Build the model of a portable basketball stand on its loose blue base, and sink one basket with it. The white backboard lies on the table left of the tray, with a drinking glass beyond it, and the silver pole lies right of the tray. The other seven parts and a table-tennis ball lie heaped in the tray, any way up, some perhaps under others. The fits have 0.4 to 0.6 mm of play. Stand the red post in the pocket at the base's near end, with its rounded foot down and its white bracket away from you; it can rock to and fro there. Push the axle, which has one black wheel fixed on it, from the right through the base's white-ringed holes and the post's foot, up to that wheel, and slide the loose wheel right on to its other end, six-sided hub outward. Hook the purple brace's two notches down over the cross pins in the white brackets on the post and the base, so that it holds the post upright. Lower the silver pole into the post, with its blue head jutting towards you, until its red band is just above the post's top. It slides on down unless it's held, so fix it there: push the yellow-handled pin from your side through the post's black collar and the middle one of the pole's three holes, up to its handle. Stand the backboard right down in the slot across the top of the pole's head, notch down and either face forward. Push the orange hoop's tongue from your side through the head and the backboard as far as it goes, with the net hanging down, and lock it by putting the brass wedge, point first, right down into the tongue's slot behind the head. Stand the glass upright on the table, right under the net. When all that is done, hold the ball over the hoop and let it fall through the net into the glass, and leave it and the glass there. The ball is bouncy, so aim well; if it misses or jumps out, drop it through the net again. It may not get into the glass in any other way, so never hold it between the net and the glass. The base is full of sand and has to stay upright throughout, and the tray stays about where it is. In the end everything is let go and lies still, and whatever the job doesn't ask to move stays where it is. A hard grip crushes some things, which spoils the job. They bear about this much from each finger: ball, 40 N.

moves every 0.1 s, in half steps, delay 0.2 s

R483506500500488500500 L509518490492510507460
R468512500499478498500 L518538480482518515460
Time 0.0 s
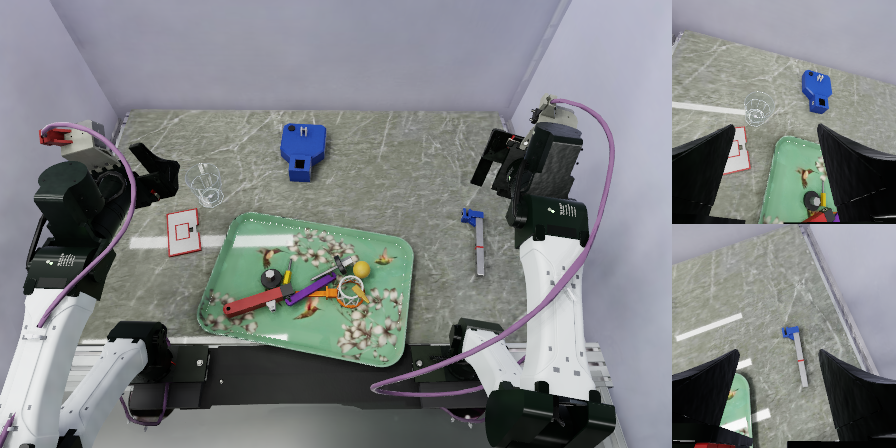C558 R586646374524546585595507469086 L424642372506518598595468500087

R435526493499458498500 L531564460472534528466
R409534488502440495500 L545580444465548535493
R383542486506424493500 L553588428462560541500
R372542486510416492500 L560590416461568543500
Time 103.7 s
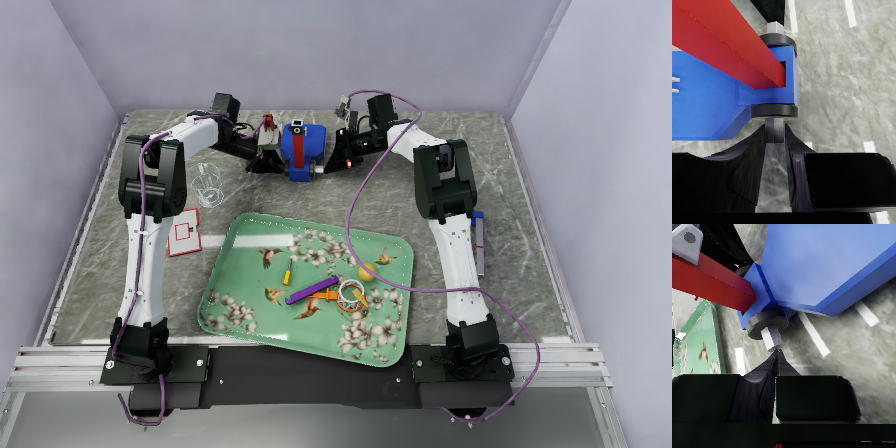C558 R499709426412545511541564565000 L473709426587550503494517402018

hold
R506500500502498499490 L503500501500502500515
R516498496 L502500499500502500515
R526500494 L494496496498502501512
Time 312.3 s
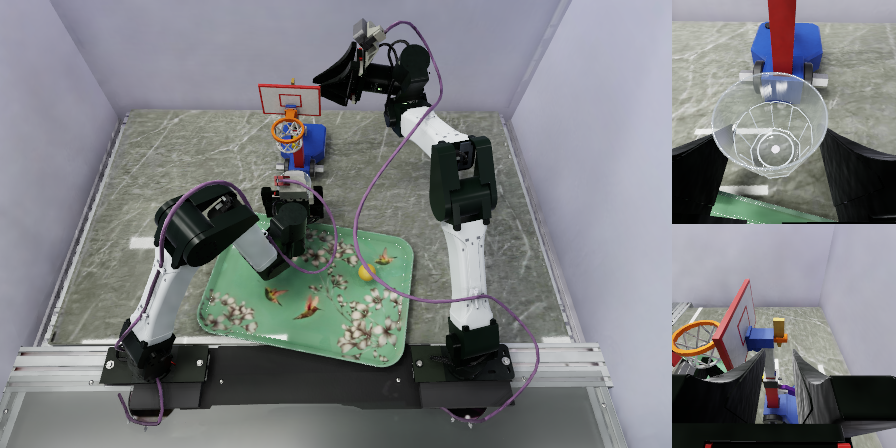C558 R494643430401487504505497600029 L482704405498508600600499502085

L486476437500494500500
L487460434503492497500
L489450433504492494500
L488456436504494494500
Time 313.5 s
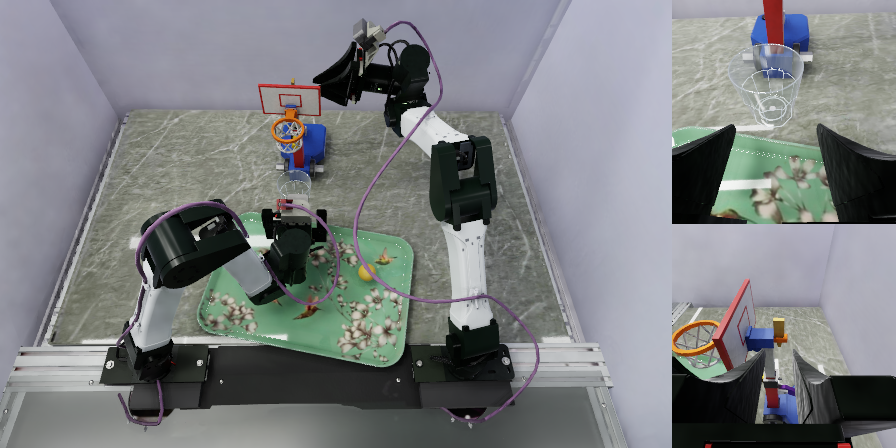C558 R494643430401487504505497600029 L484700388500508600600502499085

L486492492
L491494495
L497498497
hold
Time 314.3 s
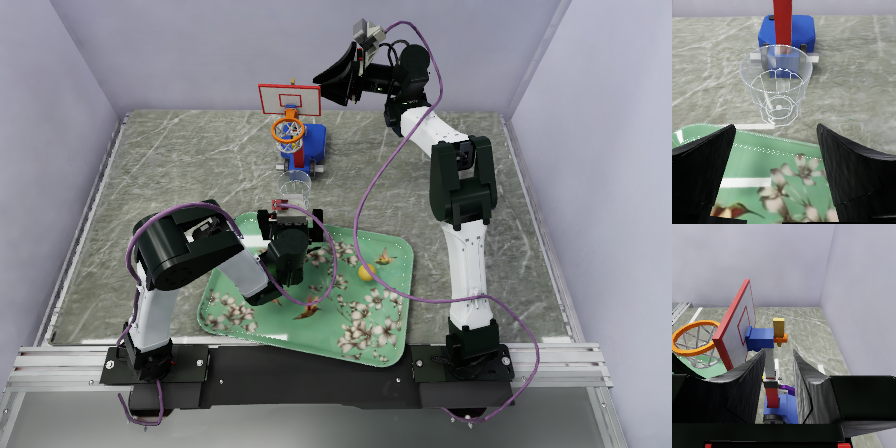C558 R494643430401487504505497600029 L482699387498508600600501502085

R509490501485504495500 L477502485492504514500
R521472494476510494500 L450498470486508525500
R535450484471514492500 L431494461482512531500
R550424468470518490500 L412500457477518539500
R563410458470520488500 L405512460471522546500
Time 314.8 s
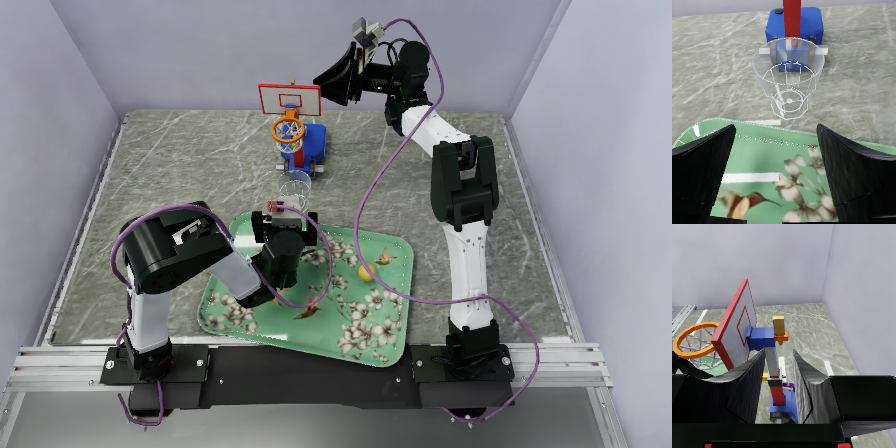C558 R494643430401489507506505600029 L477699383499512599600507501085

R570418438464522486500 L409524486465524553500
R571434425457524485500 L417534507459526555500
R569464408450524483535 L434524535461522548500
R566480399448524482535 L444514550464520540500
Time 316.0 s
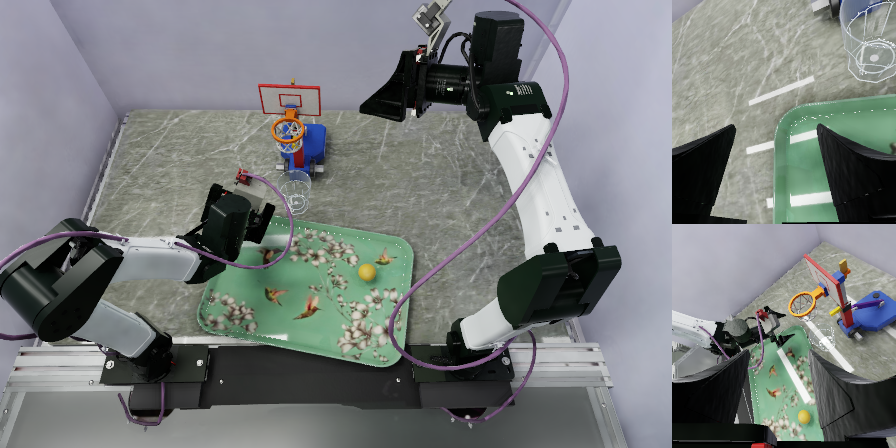C558 R520619383411525538546548575063 L450697386502541591591537482085

R522622414443512464500 L510480520
R518628426444510462500 L505488513
R508636439447506458500 L501500504
R507638452451504457500 L500506500
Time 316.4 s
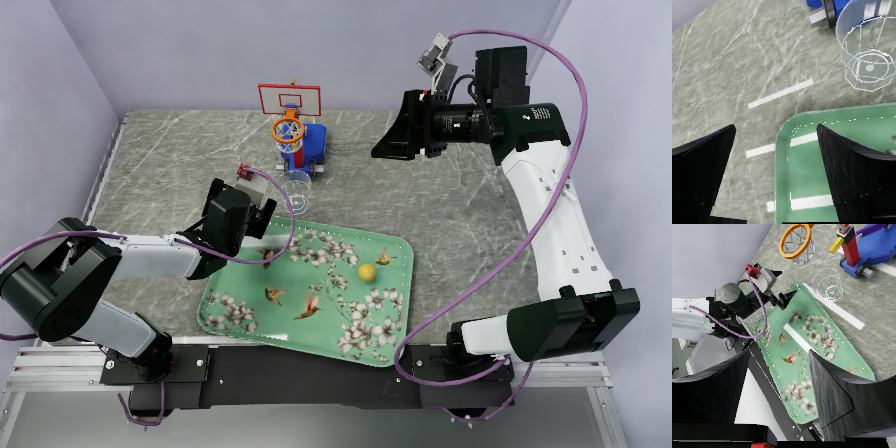C558 R525630370419545539559556558063 L452694388504539592591536481085

R504640466456504453500 L497506499
R502640478458502452500 L497506499
R499644487461500449500 L497506499
R497650493462502448500 L499506498
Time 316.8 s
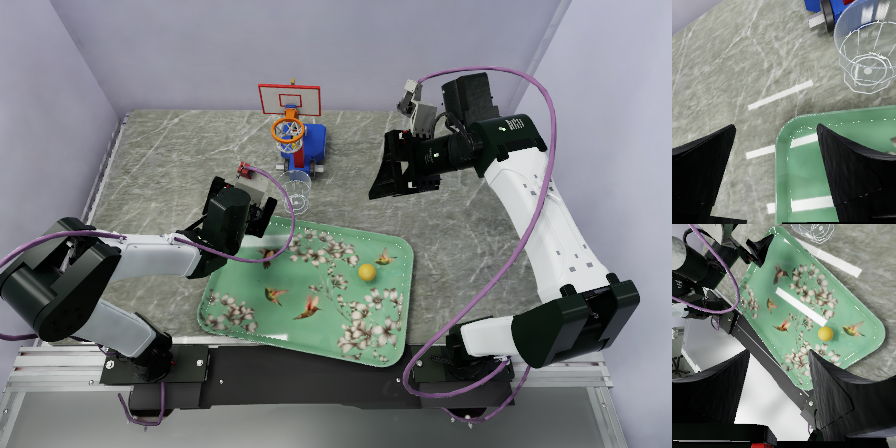C558 R526649362433568528572553545063 L452694388504539592591537480085

R497650493465500445500 L499504498
R495646493472500444500 L499504498
R496642495478498444500
R495642493483496445500
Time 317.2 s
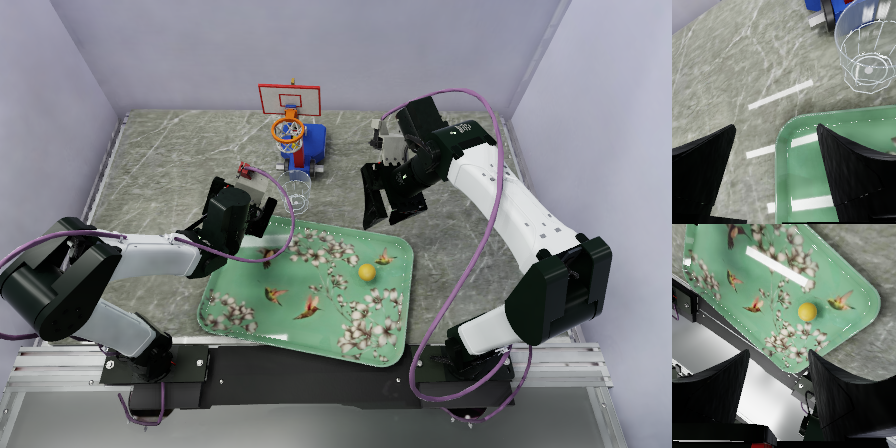C558 R526670359454588513584538538063 L452694388504539592591537480085

R496630489486494448500
R495620487490492452500
R497592486492494464500
R498570484492494475500
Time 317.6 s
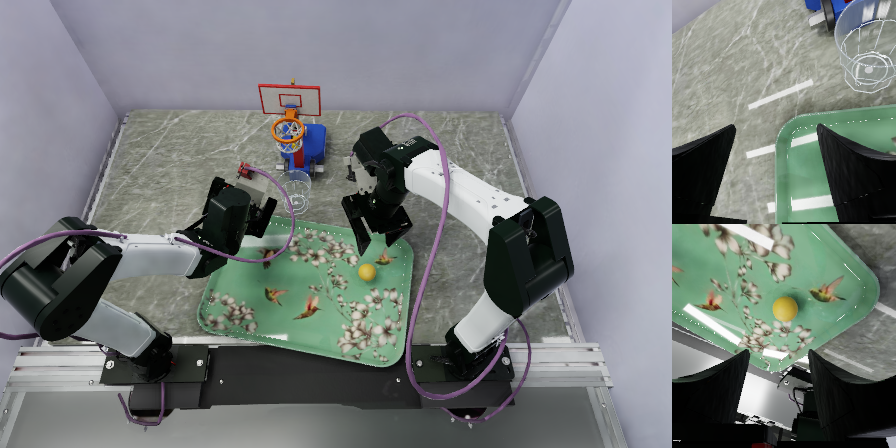C558 R525690356481598503590517540063 L452694388504539592591537480085

R497542493494498485500
R496528495494500491500
R496522495494502496500
R495518493493502498500
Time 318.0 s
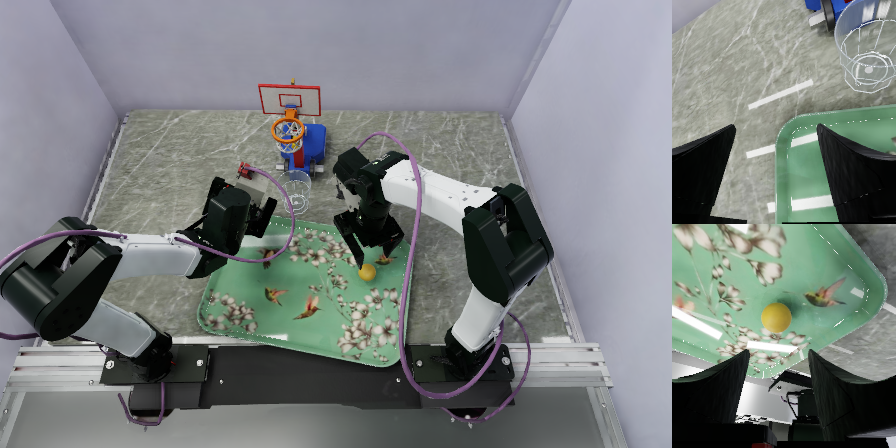C558 R525698354493600501590506544063 L452694388504539592591537480085

R494518491491502499500
R496518489491500499500
R496516489491500499500
R496512491493500498500
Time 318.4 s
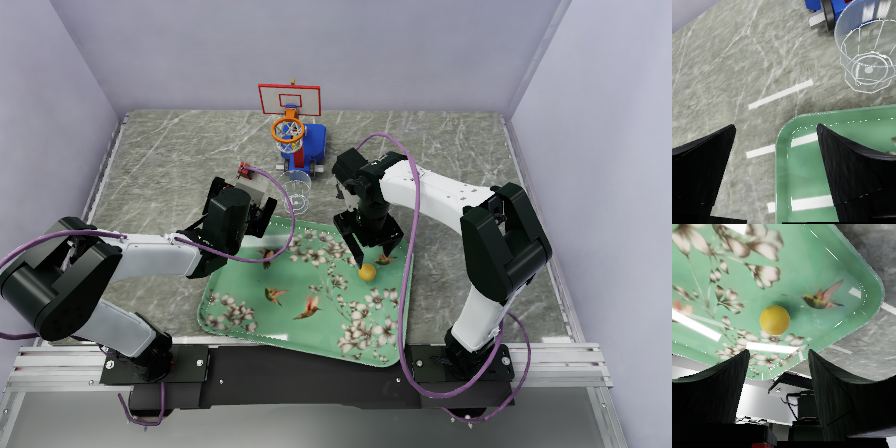C558 R526699355494600501590505543063 L452694388504539592591537480085

R496504495
R497500497
R497498497
R497496499
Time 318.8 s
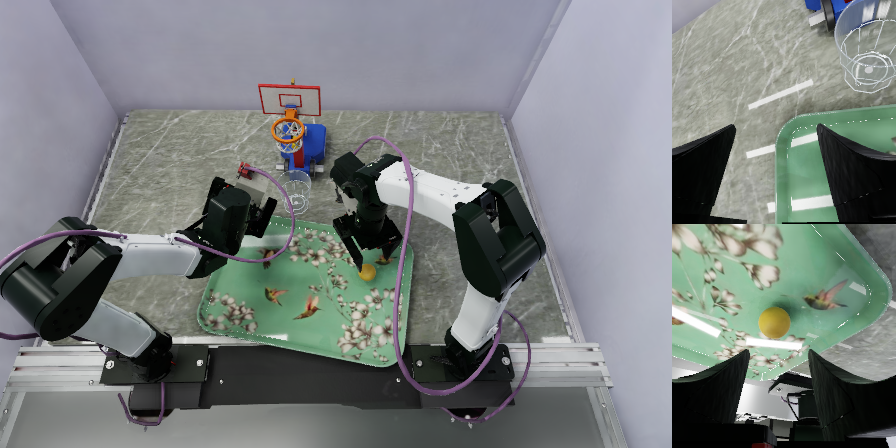C558 R526701354496600499590504543063 L452694388504539592591537480085

R497496499
R497496499
hold
hold
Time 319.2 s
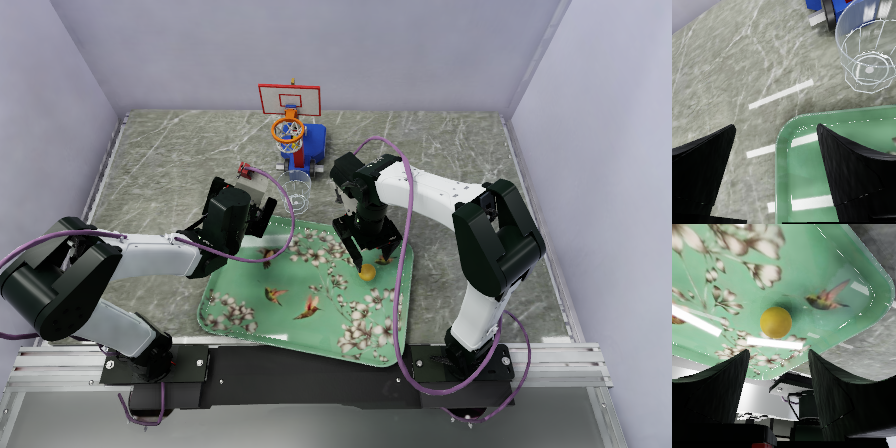C558 R525701354495600498590505543063 L452694388504539592591537481085

R499498503
R497498503
R497498503
R494506507503500503495
R490514513506500504495
R488532513506500504500
R488550509504500505500
R494564500
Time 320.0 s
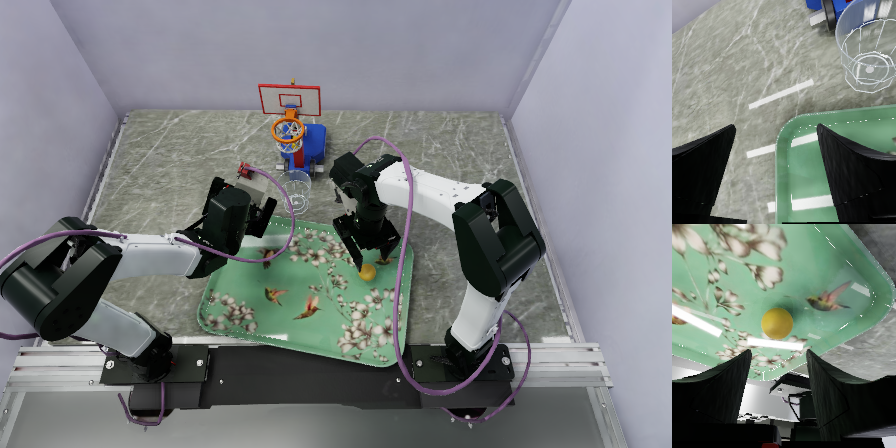C558 R525701354494600499590505543059 L452694388504539592591537481085

R500570494497500499500
R502558493
R500548496499500498500
R502534495
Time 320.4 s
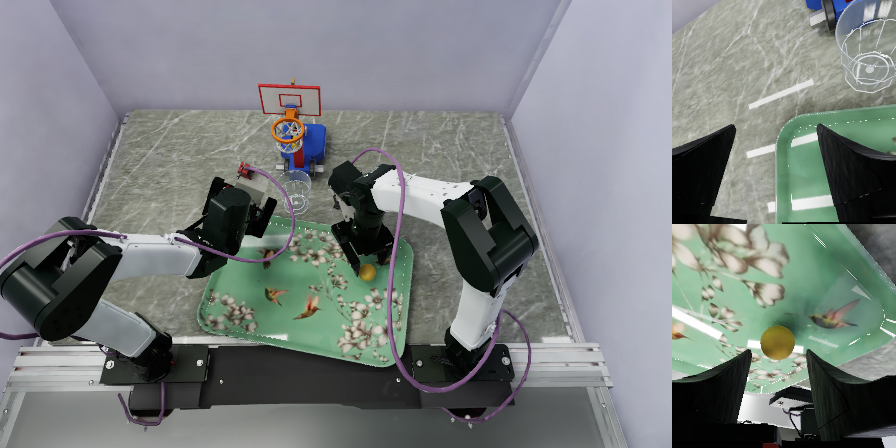C558 R524709354494600499590506543059 L452694388504539592591537481085

R502524495
R504518494
R506514493
R509512494
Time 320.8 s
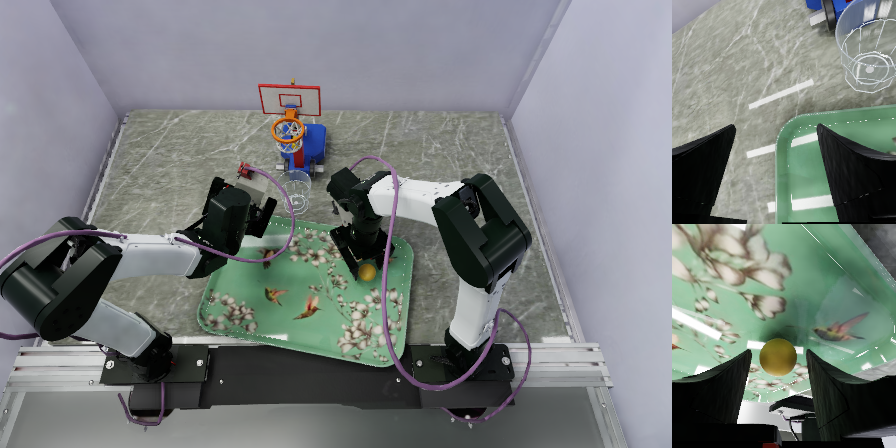C558 R523713354494600499590506543059 L452694388504539592591537481085

R509512494
R509510494
R506506498
R503504501
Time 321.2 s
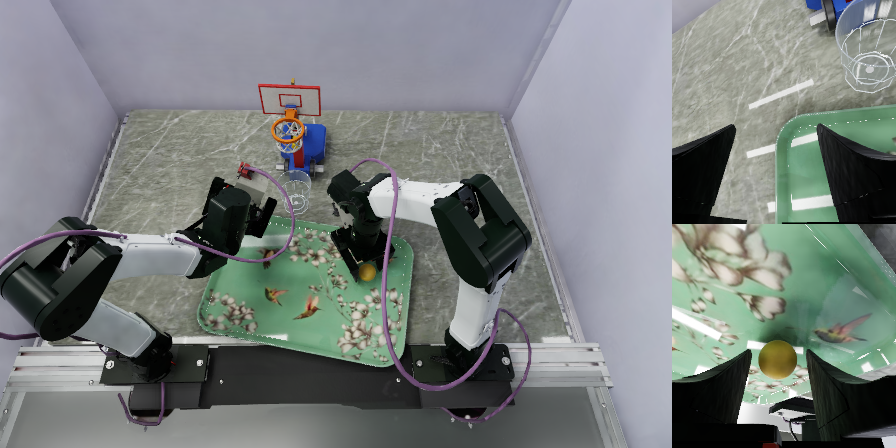C558 R524714353494600499590506543059 L452694388504539592591537481085

hold
hold
hold
R502500499499500498475
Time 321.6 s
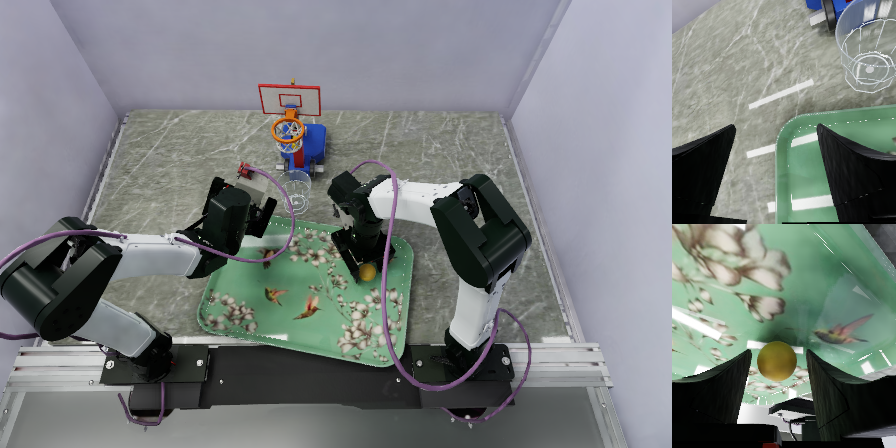C558 R524714353494600499590506543059 L452694388504539592591537481085

R502500499499500498475
R502498499499500498482
hold
hold
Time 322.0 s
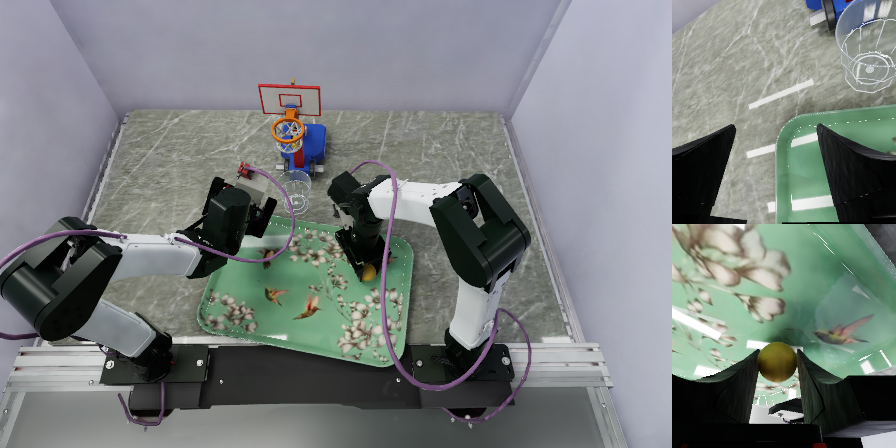C558 R524715353494600499590506543038 L452694388504539592591537481085

hold
R503494497497500499506
R504490494
R507472491495500498500
R509454490494500496500
R505434496
R497418508503500503500
R491420514507500506500
